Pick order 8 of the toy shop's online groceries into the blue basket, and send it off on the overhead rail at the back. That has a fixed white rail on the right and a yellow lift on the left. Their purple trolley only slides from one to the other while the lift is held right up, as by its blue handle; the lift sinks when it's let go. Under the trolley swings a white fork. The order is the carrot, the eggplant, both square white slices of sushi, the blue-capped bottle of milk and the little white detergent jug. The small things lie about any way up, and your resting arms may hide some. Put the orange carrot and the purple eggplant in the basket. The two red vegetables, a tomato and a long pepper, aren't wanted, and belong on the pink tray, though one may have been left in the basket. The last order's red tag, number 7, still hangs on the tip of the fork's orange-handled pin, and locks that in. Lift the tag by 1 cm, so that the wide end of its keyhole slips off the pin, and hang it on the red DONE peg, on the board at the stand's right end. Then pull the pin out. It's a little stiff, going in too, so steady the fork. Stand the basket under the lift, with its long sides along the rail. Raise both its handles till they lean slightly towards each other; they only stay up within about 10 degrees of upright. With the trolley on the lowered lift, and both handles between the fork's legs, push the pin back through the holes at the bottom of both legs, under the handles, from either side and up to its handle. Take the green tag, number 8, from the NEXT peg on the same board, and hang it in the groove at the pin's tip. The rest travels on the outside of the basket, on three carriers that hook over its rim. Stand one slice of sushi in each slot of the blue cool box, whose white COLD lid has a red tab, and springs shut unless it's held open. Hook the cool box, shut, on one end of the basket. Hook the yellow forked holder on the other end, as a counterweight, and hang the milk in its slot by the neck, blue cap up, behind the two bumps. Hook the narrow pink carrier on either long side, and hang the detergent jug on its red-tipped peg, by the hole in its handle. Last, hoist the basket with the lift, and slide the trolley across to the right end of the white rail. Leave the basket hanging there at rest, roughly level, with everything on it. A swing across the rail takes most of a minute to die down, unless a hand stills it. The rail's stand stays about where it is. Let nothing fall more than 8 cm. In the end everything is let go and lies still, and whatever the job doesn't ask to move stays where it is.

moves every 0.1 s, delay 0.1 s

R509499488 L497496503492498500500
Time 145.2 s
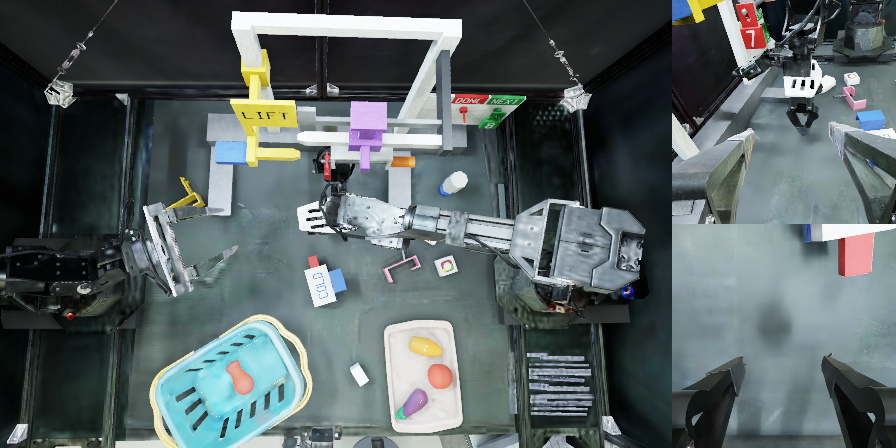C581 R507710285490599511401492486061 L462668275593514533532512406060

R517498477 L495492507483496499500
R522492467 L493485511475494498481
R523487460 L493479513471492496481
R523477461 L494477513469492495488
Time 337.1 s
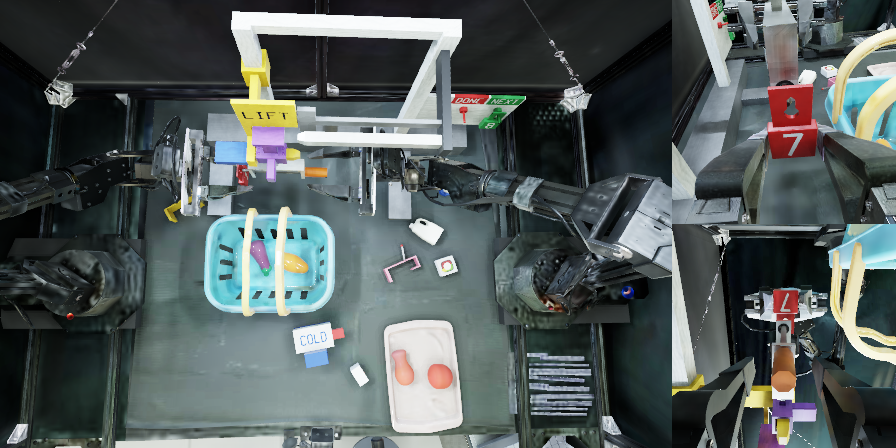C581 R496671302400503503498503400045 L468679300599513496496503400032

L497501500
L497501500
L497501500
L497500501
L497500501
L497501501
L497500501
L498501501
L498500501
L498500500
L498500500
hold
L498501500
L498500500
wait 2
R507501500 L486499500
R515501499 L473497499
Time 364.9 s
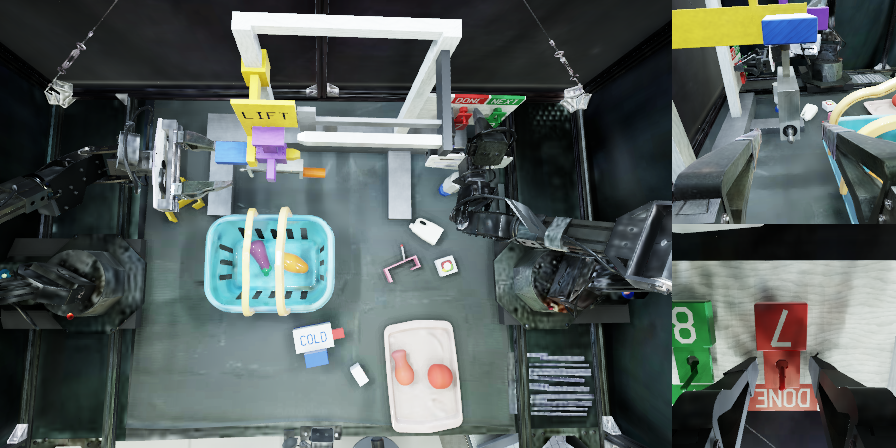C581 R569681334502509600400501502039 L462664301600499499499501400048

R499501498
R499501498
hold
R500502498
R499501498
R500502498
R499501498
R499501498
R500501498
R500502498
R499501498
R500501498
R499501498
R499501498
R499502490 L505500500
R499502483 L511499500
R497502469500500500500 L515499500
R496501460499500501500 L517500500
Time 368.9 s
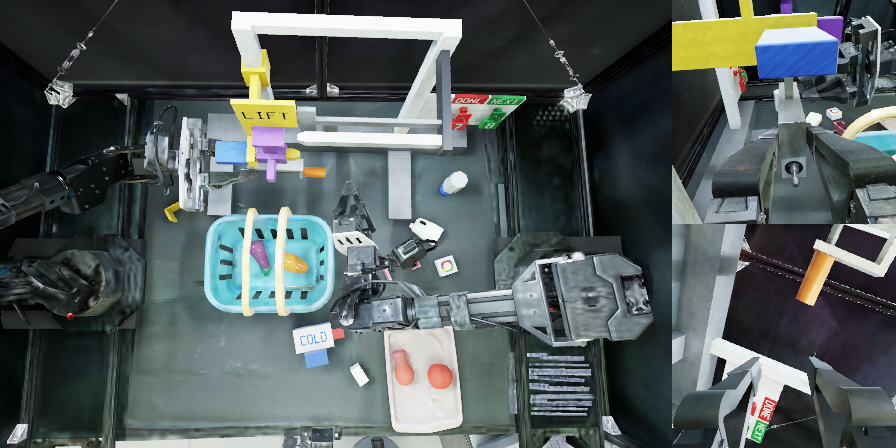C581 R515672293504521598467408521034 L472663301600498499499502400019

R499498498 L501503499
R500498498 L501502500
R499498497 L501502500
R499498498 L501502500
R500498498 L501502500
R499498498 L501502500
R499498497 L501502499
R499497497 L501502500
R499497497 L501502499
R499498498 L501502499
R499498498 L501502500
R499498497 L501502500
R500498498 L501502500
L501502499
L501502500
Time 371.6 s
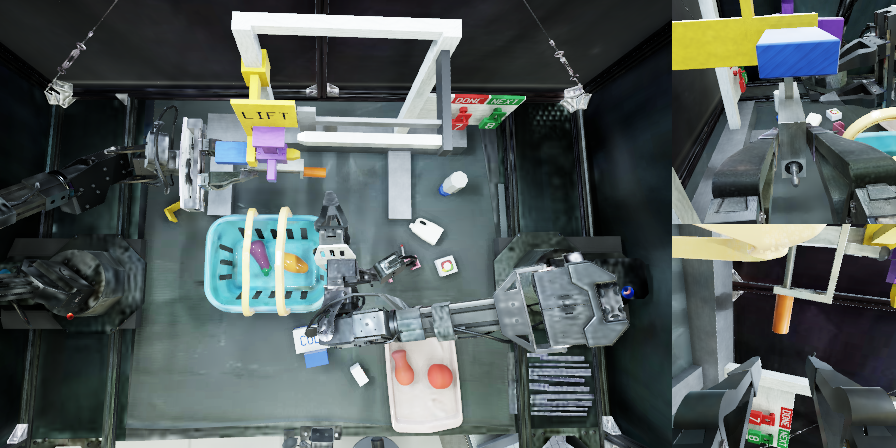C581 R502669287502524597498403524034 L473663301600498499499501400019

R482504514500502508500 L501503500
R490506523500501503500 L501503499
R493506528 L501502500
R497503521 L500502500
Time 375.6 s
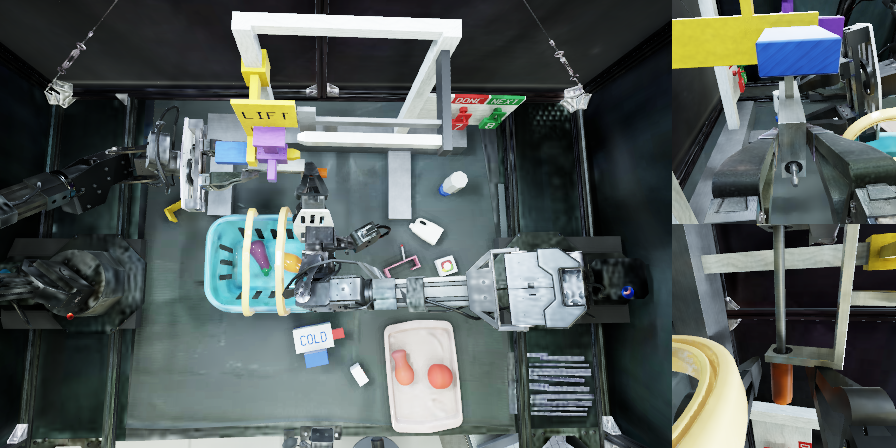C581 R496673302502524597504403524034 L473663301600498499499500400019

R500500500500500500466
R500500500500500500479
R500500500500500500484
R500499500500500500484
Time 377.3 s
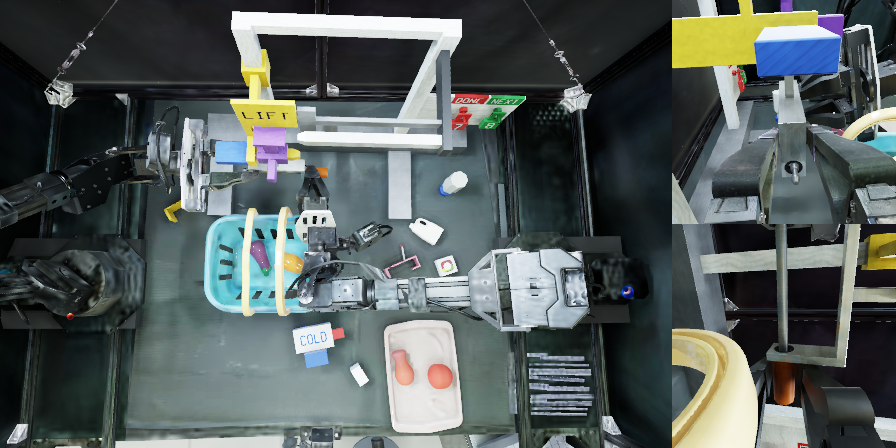C581 R497673302500522597504403522016 L473663301600498499499500400019

R519501499
R521501499
R523501499
R523501499
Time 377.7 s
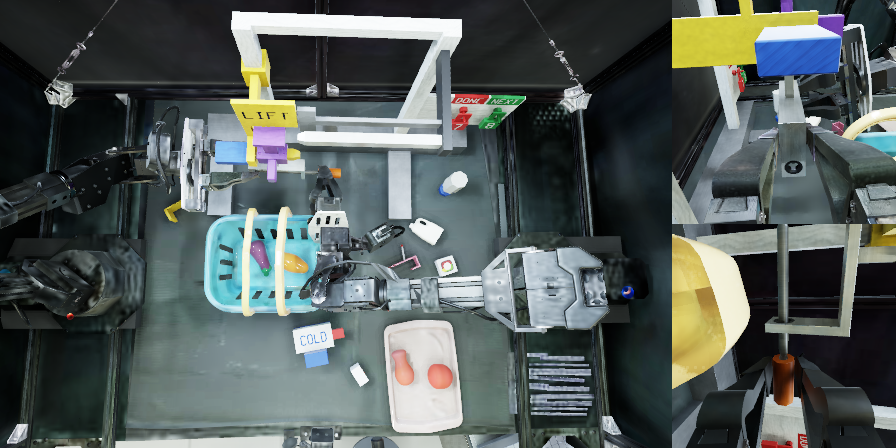C581 R504673301501523597504403523016 L473663301600498499499500400019

R523501499
R523501499
R523500499
R522500499
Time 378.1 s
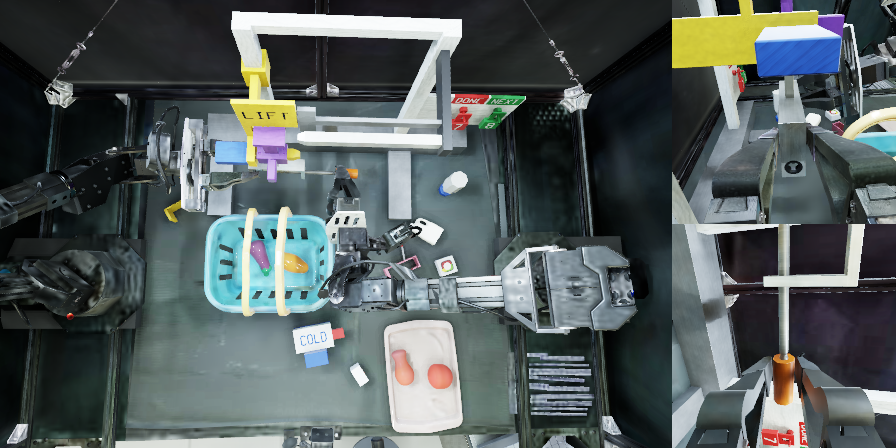C581 R511674301501523597504403523016 L473663301600498499499501400019

R522500498
R523500498
R522500497
R521499498
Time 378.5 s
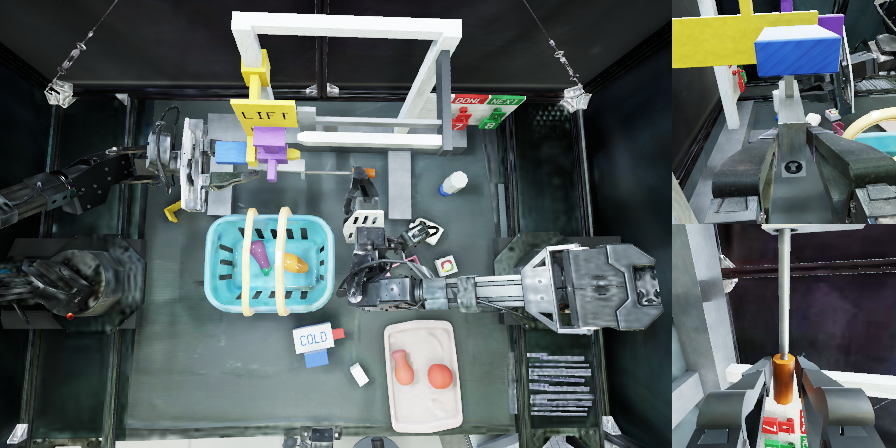C581 R518674302502523597504403523016 L473663301600498499499501400019

R518499498
R514498497
R508499497
R507499496
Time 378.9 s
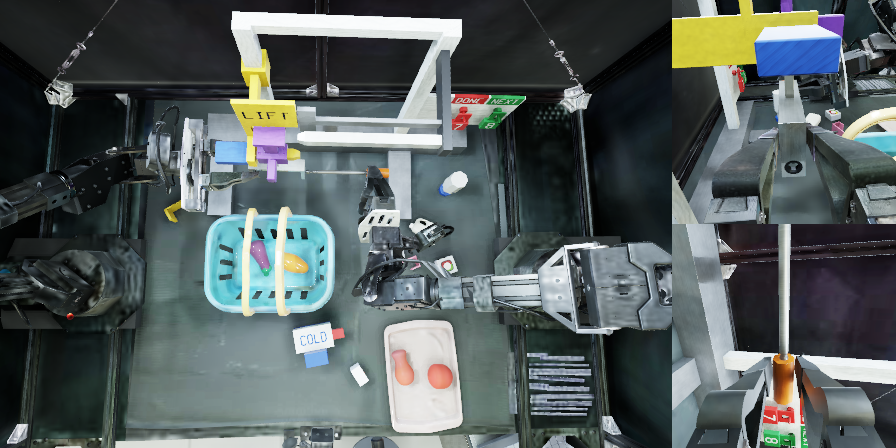C581 R524674302503524597504403523016 L473663301600498499499501400019

R507499496
R507498496
R507498496
R507499496
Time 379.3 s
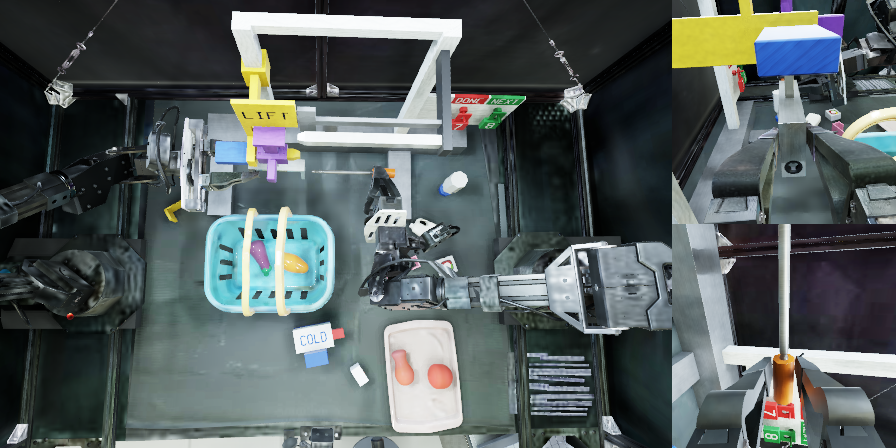C581 R527674302503524597504403523016 L473663301600498499499501400019

R505499496
R501499496
R500499496
R500499496
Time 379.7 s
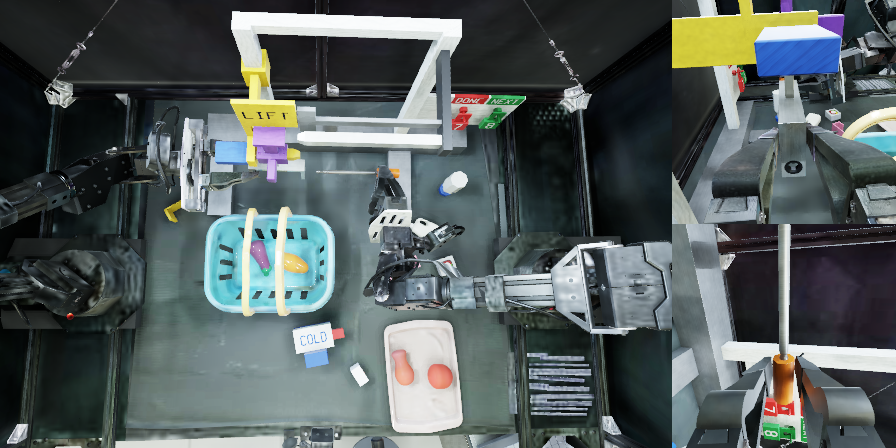C581 R528674302502524597504403524016 L473663301600498499499501400019

R500499496
R500499497
R499498496
R500499497
R500499498
R499500498
R499499498
R499500498
hold
R499499498
hold
R499499498
R499500498
R499491492500497491490 L500500500500500500525
R498483487501494482490 L500500500501500500525
R496475482502492474490 L500500500500500500520
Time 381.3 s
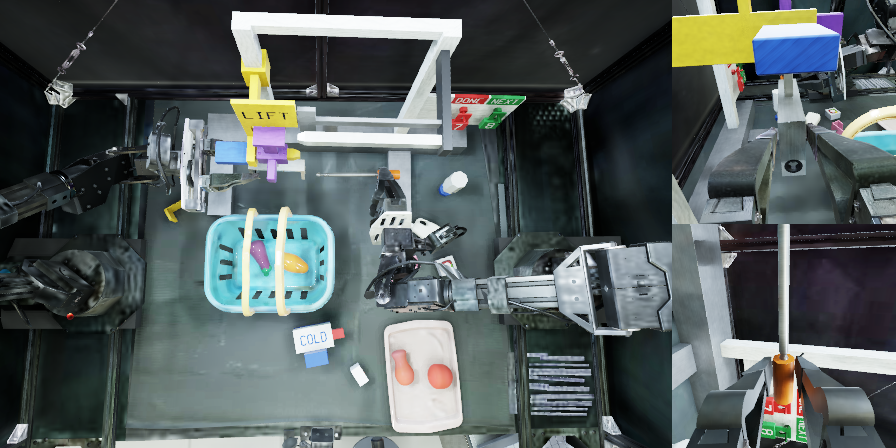C581 R528672300502523597492403523016 L473664301600499499499501400040

R493472479503491472490
R491472478503490471490 L492498501
R490474478503490471490 L483498501
R489476478503490471490 L471495496497502500500
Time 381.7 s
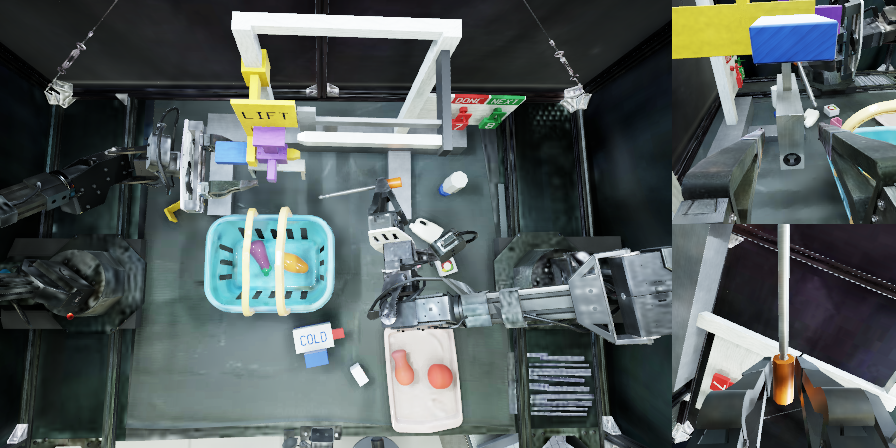C581 R527665293499520598453413517016 L471665301600500499499500400042

R488476478503490471490 L463490491495504501500
R489477479503490471490 L471483473488511505500
R488478479503490472490 L483479459482517508500
R488478479503490472490 L493478450479520511500
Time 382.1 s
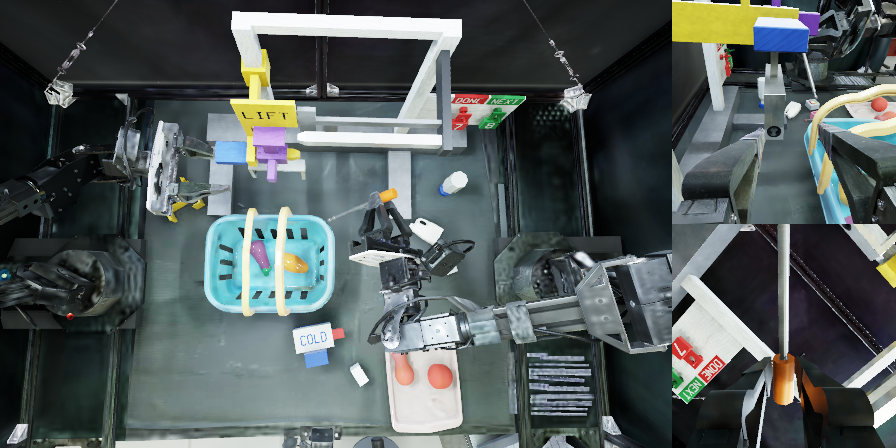C581 R524658286494517598422438506016 L460662294599505488489482402042

R487479479503490472490 L497478452479520513500
R487480478502490472490 L501478456481519516493
R486480477502490472490 L503480458482518518493
R487482478502490472490 L505482462483515521495
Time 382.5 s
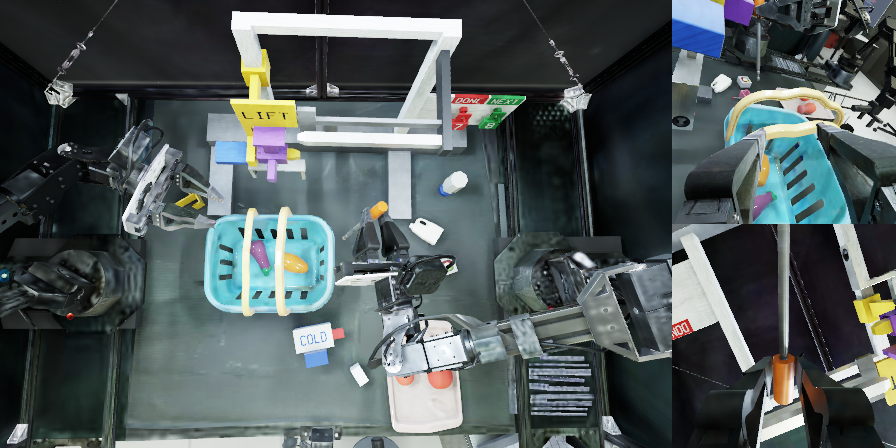C581 R521653279489517598404473493016 L460657278592517464477449417037

R486484478502490472490 L506482464484513523500
R485487478502490471490 L506482467485510524500
R485489478503490471490 L507482469487507525500
R483493477503490471490 L508483472489504527500
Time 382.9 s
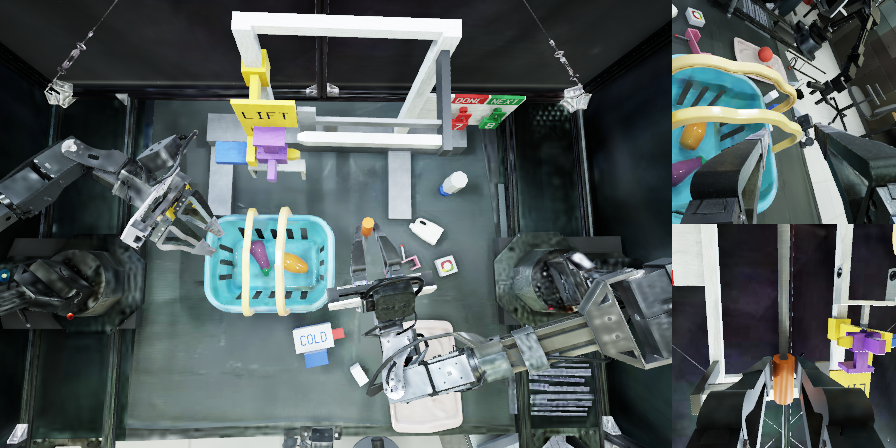C581 R517648272484519597403512481016 L461654267578534448491424436036

R482494476502490471490 L509483475491502528500
R484497480501492477490 L512482480493498527500
R487498485501494484490 L515482483494494527500
R490499489501496490490 L518482486496490527500
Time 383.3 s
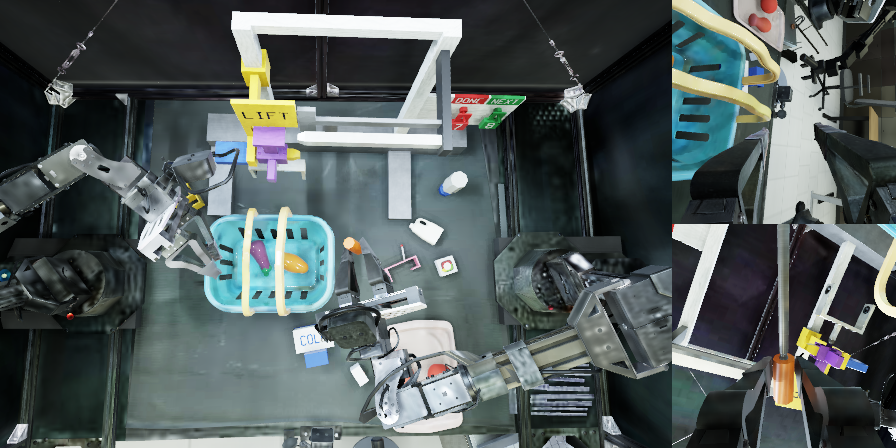C581 R513646266481522596414543473016 L464651259563553444525417449036

R492499492500497493490 L520481489498487526500
R493499494500498497490 L520480492500486520500
R495499496 L519482495501487515500
R496499496 L517483497501489510500
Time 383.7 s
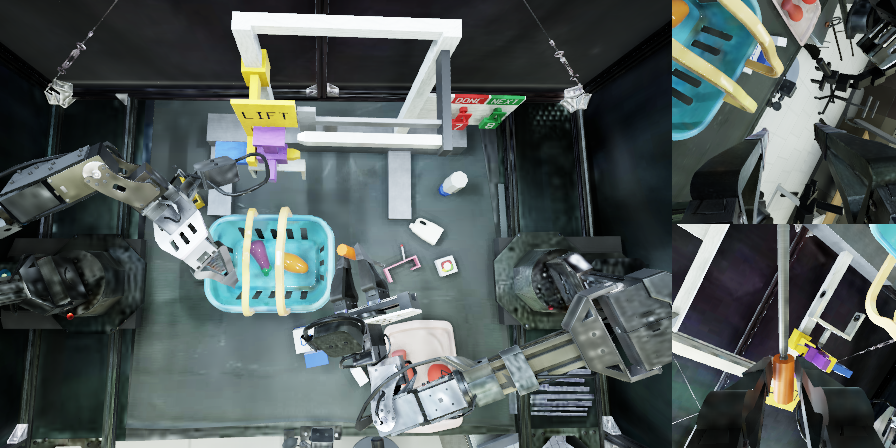C581 R512646265480523595418550471016 L469647257553570452558429461036

R496499496 L515485498501492507500
R496499497 L510488498501496502500
R496499497 L506490497
R496499497 L504491497501501497500
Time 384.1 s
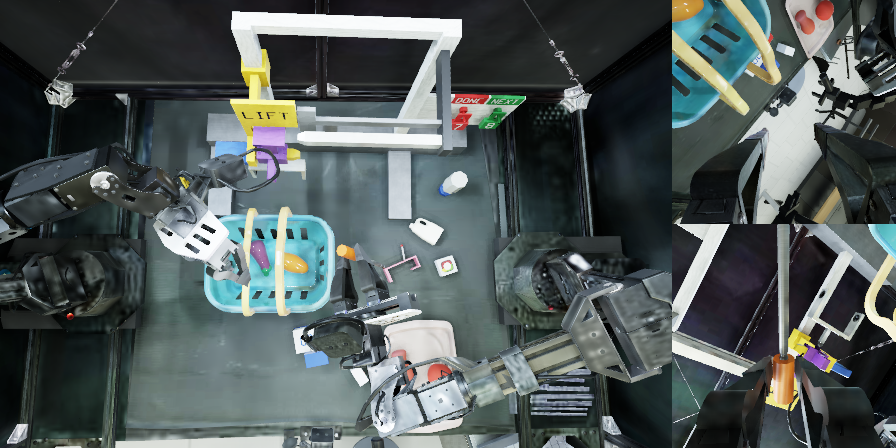C581 R512646264480523595418550471016 L472646257551574456567434466036

R496498498 L504491497501501497500
R496498498 L504491497501501497500
R496499497 L504490497501501497500
R496498497 L505490497501501497500
R496498497 L505491497501502497500
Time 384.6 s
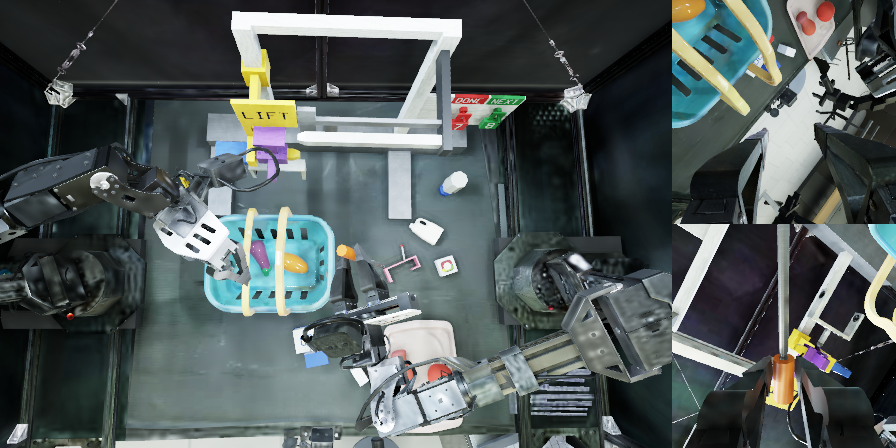C581 R512646264480522595418550471016 L472646257551574456567434466036

R496499497 L504491497501502497500
R496499498 L504491497501501497500
R496499497 L504491497501501496500
R496498497 L504491496501501496500
R496498497 L504491496501501497500
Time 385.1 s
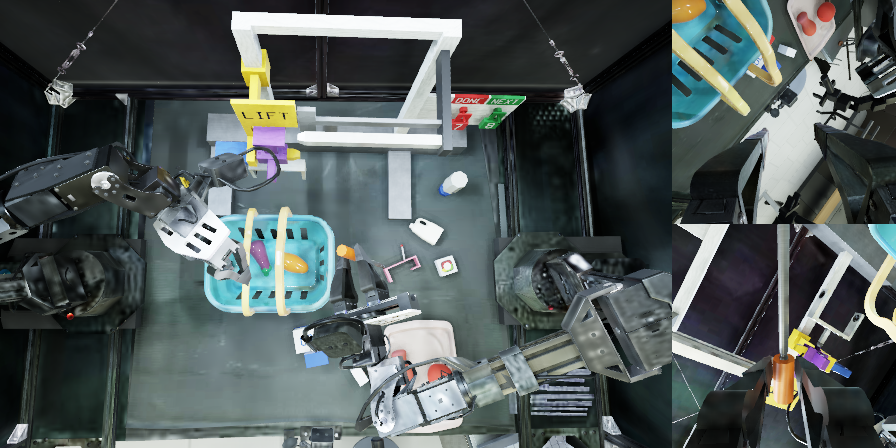C581 R512646264480523595418550471016 L472646258551574456567434466036

R496499497 L503491496500502497500
R497499498 L503491496500502497500
R497499498 L503491496500502497500
R497498498 L504491497501501496500
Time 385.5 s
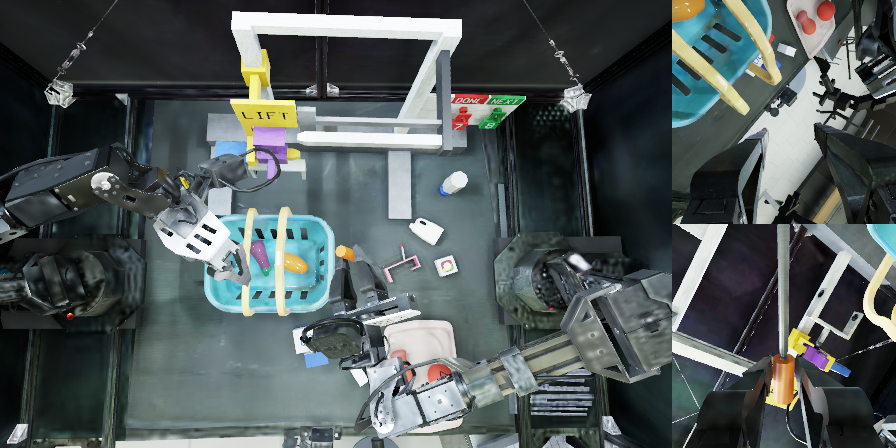C581 R512646264480523595418549471016 L472646257550574456567434466036

R497498498 L504492497501501496500
R498499499 L504491498501501496500
R498499499 L503492497501501497500
R498499499 L503491497501501497500
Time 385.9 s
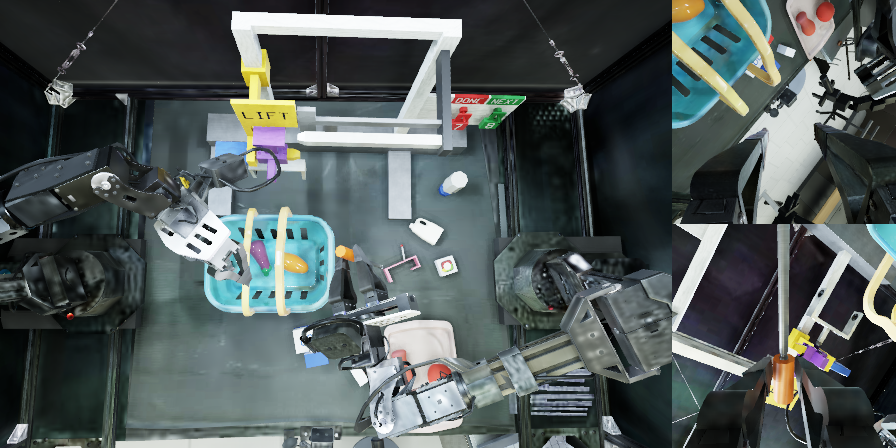C581 R512646264480523595418549471016 L472646257550574456568434466036

R498499499 L503491497501501497500
R498499499 L503491497501502497500
R498499499 L503492497500502497500
R498499499 L503491497501501496500
R498499499 L504491498501501496500
R498499499 L504491497501501496500
R498499499 L503491497501501497500
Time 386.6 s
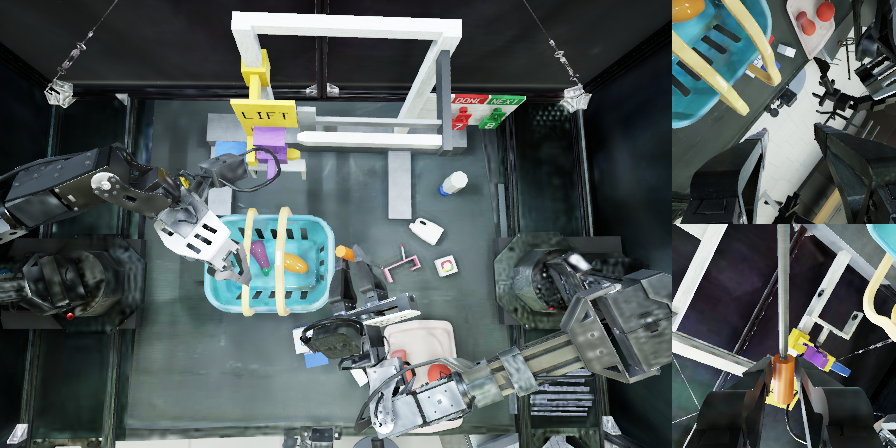C581 R512646264480523595418549471016 L472646257551574456567434466036

R498499499 L503491497501501497500
R498499499 L503491497501501496500
R498499499 L504491497500501497500
L504491497500501497500
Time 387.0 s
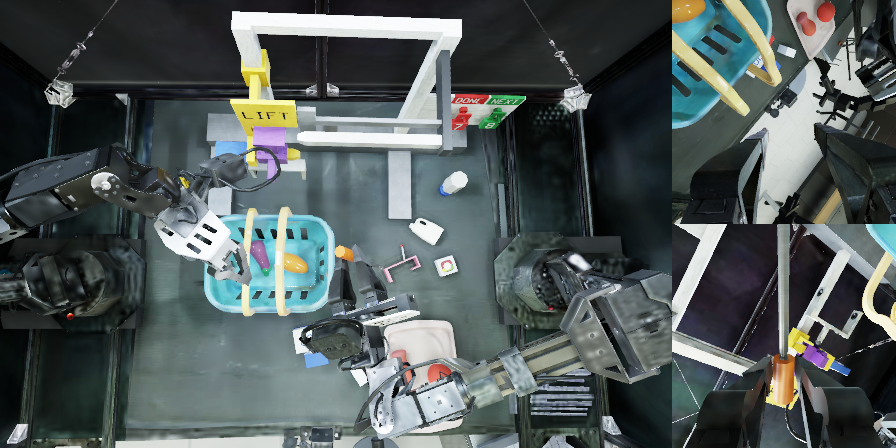C581 R511646264480523595418549471016 L472646257551574456567434466036

L503491497501501496500
L503491496501502497500
L504491497501502497500
L503491497500501497500
L503491497500501496500
L504491497501501496500
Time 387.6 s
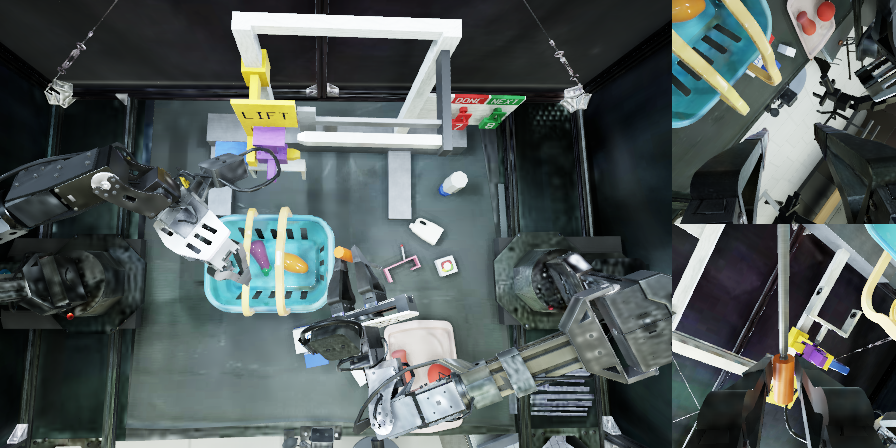C581 R511646264480523595418549471016 L472646257550574456567434466036

L503492498501501497500
L503492497501502497500
L503492497501501497500
L503492497501501497500
L503492497501501497500
L503492497501501497500
L503492496500502497500
L503492497500501497500
L504492496500501497500
L503492497501501497500
L507488498501498499500
L510487498500494501500
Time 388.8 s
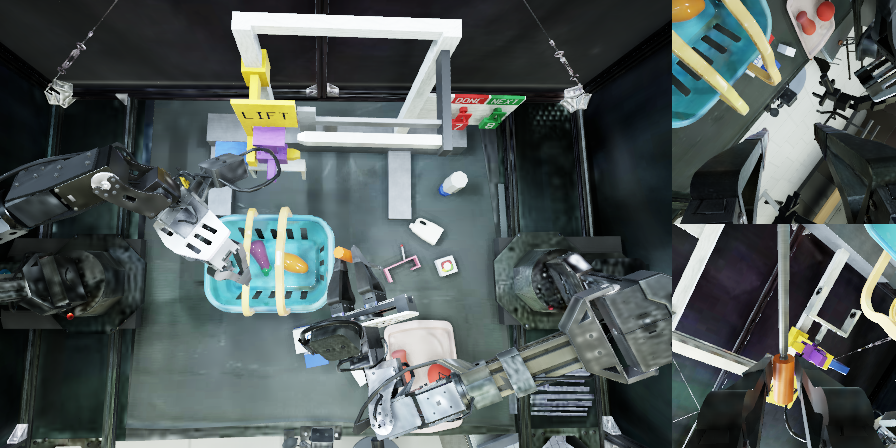C581 R511646264479523595418549471016 L472646257550575456568435467036

L516483496500489504500
L520480497501485506500
L527475499501479507500
L534471502501474508500
